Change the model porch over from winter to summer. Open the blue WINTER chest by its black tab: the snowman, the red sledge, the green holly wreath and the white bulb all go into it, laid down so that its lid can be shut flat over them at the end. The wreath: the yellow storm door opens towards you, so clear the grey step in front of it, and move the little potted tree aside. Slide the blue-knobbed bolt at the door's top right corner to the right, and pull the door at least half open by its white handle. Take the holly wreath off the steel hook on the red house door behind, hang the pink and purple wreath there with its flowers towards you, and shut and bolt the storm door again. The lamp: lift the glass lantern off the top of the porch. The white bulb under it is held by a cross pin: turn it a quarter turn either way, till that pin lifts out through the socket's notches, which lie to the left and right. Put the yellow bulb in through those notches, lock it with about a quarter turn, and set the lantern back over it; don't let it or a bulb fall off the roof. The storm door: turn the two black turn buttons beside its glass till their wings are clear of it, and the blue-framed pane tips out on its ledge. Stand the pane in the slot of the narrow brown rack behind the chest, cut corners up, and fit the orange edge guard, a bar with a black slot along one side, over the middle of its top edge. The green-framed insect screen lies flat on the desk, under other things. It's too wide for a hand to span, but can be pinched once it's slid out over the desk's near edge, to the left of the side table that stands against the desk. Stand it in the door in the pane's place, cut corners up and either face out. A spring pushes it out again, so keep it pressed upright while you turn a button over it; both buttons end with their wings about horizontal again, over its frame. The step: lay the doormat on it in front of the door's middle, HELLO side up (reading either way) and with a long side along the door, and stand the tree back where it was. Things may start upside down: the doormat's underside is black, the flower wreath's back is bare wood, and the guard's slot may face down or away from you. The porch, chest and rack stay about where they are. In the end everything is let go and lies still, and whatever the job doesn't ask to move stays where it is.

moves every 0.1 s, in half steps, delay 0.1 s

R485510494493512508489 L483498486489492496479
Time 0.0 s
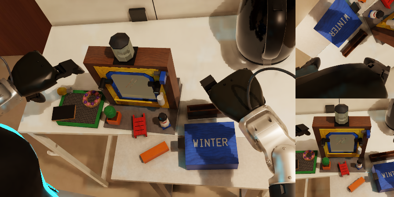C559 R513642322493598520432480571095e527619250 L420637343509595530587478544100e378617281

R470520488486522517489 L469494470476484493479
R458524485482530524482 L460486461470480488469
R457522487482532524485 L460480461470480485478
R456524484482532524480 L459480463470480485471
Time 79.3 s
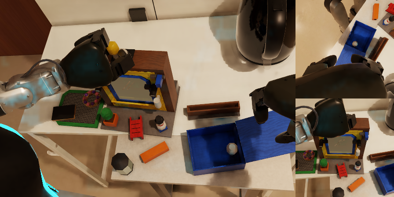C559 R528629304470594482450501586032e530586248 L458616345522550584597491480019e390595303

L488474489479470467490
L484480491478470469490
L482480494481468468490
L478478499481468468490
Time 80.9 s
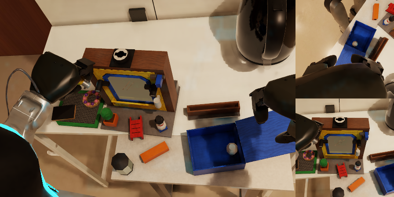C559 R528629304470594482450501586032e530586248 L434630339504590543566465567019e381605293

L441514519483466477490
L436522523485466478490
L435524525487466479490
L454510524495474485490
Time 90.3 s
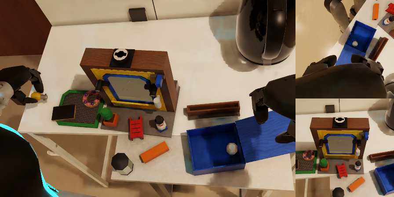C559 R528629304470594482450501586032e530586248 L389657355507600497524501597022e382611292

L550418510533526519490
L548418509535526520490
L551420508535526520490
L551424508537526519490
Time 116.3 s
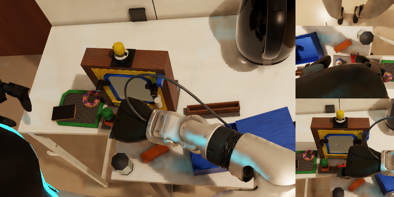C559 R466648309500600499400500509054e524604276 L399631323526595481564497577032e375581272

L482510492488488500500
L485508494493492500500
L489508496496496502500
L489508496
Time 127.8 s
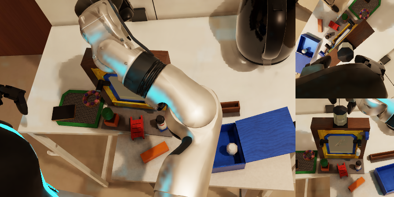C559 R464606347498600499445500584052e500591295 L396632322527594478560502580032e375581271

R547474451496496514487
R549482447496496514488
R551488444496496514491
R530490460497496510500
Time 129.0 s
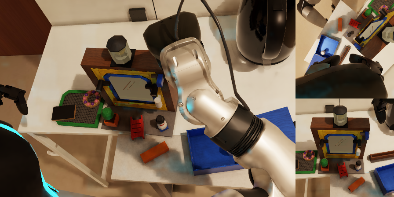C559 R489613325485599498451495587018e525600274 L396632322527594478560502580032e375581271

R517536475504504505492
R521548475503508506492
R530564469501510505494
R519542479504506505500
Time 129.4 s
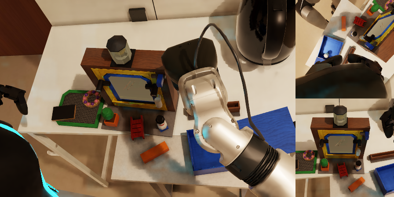C559 R494622320481598499456493590008e529604265 L396632322527594478560502580032e375581271

R520540481505506503494
R524550479502508504495
R529566473501510503500e502526444
R520542481503506502500e500522461
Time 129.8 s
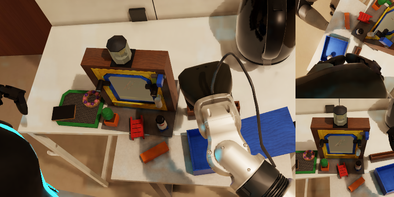C559 R498632315479598500463492592000e530607256 L396632322527594478560502580032e375581271

R522538485504508500500
R527546481503510502500
R535564472501512503500
R527546481502508501500
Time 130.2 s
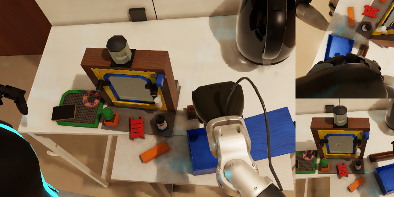C559 R503641312477597502469490595000e530610248 L396632322527594478560502580032e375581271

R529542482500508500500
R534550478500512500500
R540562470497514501500
R543560469497514501500
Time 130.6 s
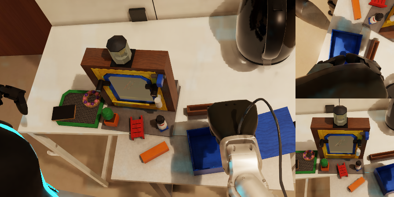C559 R509650308477597504476490597000e529611242 L396632322527594478560502580032e375581271

R544560468496514500500
R535554472496512500500
R526546478496510500500
R511540488495506501500
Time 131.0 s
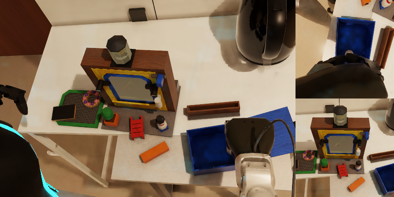C559 R516659304478597505484491598000e528613239 L396632322527594478560502580032e375581271

R501538494
R495532501
R491528504
R489524507
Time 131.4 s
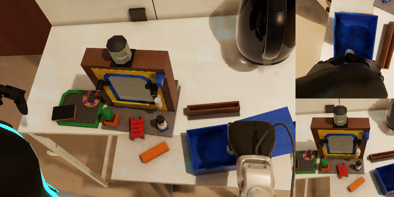C559 R516663307478597506485490598000e527616241 L396632322527594478560502580032e375581271

R491524508
R491522508
R493520505493500500500
R492522498492500502500
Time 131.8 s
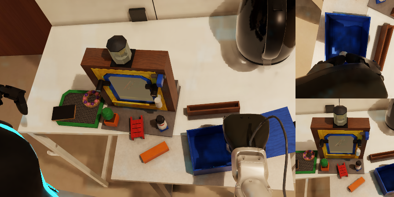C559 R514663311478597508484489598000e526619244 L396632322527594478560502580032e375581271

R491522495490500501500
R490522494490500501500
R490522494490500501500
R492522491489500503500
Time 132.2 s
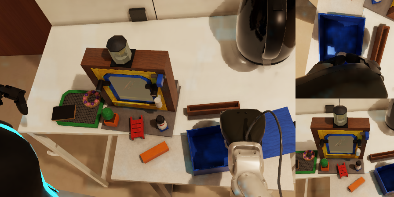C559 R513664314478597508483488598000e526621246 L396632322527594478560502580032e375581271

R495520485489500503500
R496520484490500501500
R497518482492500502500
R497518482490500501500
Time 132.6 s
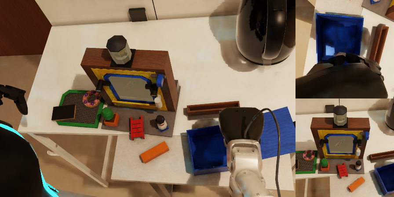C559 R513664315479597508483489598000e525621247 L396632322527594478560502580032e375581271

R495518481491500504500
R497518482489500503500
R496516484492500502500
R497516485492502502500
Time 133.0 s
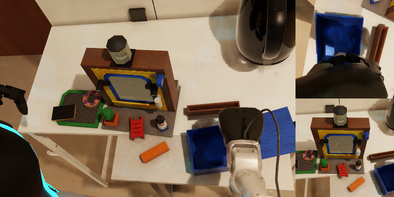C559 R513664315479597508483488598000e525621247 L396632322527594478560502580032e375581271

R497516485492502502500
R496512486492500502500
R496514486492500502500
R496514486492500502500
R496514486492500502500
R496514486492500502500
R496514486492500502500
R496514486492500502500
R498514487492500502500
R496514486492500502500
R498514487492500502500
R498488487492500502500 L516510500510508506506
R499462486492500502500 L534518501523518513506
R509438484493492505514 L542522499527522518505
R520418493500484507513 L541520501528522516505
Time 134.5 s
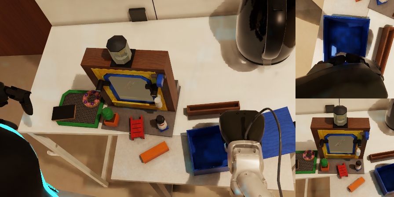C559 R514662310478598498483498598000e527617246 L401634322521597486566497575032e375581271

R522418499504480509511 L534516501524520514500
R517420498503478511523 L534516501523518513506
R526416499503476511521 L535518499522518515506
R530416496501476510517 L535518499522518515505
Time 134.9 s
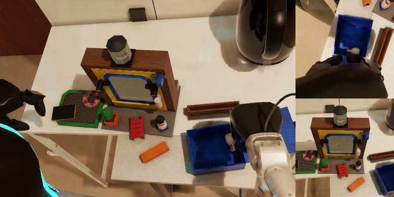C559 R520650307475597492471501596013e530606243 L406637322512599498573492568033e375582273

R530412496502474513518 L538520499523522516507
R530412496502474513515 L541522501528524516507
R524428498504480509512 L533518498523518513506
R523430500504482509509 L535518499524520514507
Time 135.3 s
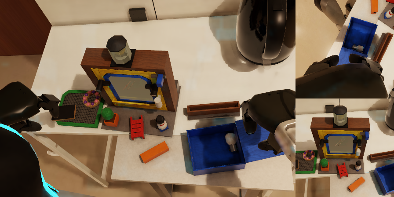C559 R525638304471594484458503591024e531598243 L413640323504599512581490557034e375584276

R525428496502482508507 L542520499528522516507
R521444500503488506506 L551524499533528519509
R509474501504494505505 L550522501535528520508
R500486504505498503505 L550520501537528519509
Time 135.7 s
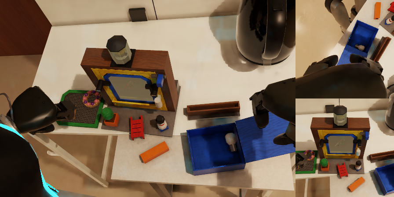C559 R529631303471593479450504587026e531597245 L420645323497596528589490544037e375589282

R498486508508500502505 L550520501537528519508
R499484509508500502505 L550518501537528519507
R498484511508500502505 L550516501537528519506
R499484509508500502505 L531508502527518513506
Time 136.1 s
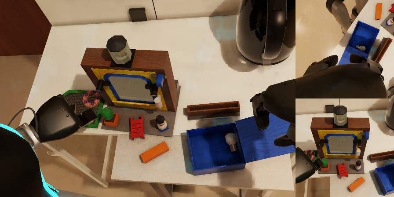C559 R528630303470593480450502587026e531597245 L429650323492588547596494527039e377597288

R500492504504500500505 L530506501524516511506
R501494503504500500505 L531508499522516510506
R501498503503500499505 L535510495522520510505
R500500500500500500505 L523504497517514507505
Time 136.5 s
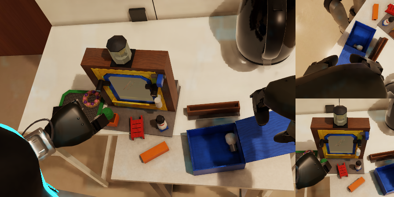C559 R528629304469594482450500587026e531597245 L433652323491581558598498519040e380603292

R500500500498500499505 L521502496513512505505
R500500500498500499505 L522504494511512504505
R500502500498500499505 L525504493511512504505
R501504498499500502505 L522504494511512504505
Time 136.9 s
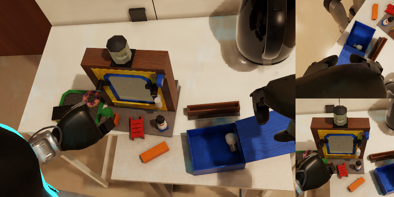C559 R528629304470594482450500587026e531597246 L436653324490576564599501514040e382606294

R501502498500500500505 L522502494511512504505e506520501
R500502500500500500505 L522504494511512504505e505520499
R498500499500500500505 L519498495509510501505
R500500500500500500505 L516492496507508500505
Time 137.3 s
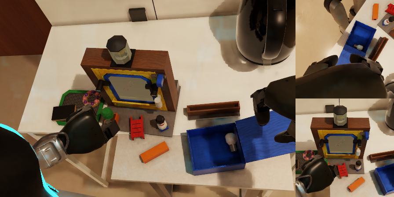C559 R529629304469594482450500587026e531597245 L438655324490572568599504510040e383609294

R500500500500500500505 L513492494504506498505
R499498502500500500505 L511494493501506498505
R500500500500500500505 L513494494502506497505
R500500500500500500505 L511494493502506497505
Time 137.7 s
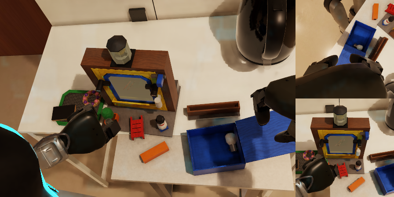C559 R529629304470594482450500587026e531597246 L438655324490572569599504510040e383609294

R500500500500500500505 L510494494502504497505
R500500500500500500505 L507496495499502497505
R500500500500500500505 L504498498498502499505
R500500500500500500505 L501500498500500500505
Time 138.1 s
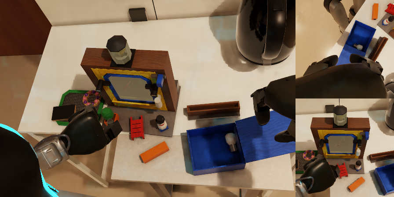C559 R529629304470594482450500587026e531597246 L439654323493571570600503508040e383609294

R500500500500500500505 L500502500500500500505
R500500500500500500505 L498502499500500500505
R500500500500500500505 L498502499500500500505
R500500500500500500505 L507512516500500500505
R500500500500500500505 L513520526500500500505
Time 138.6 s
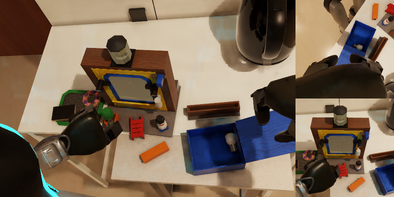C559 R529629304470594482450500587026e531597246 L440655323494571570600502507040e384610295

R500500500500500500505 L513522530499498502505
R500500500500500500505 L504520530499498502505
R500500500500500500505 L501518526500498500505
R500500500500500500505 L498516524500498500505
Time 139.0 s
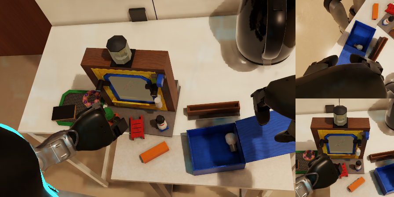C559 R529629304470594482450500587026e531597246 L441659327493572569600503507040e386612296

R500500500500500500505 L499510518500498500505
R500500500500500500505 L497510517500498500505
R500500500500500500505 L498508515500498500505
R500500500500500500505 L498510515500498500505
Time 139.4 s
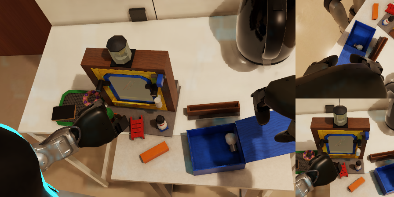C559 R529629304470594482450500587026e531597246 L441661330493571570600503507040e388613297

R500500500500500500505 L498512515500498500505
R500500500500500500505 L499508513500498500505
R500500500500500500505 L498504508500498500505
R500500500500500500505 L500500504498500499505
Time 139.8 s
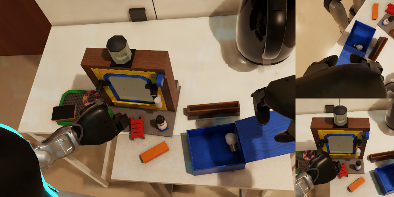C559 R529629304470594482450500587026e531597246 L441662331492571570600504507040e388614297

R500500500500500500505 L500498504499500497460
R500500500500500500505 L500500504500498500460
R500500500500500500505 L499498506500498500472
R500500500500500500505 L498498503500498500479
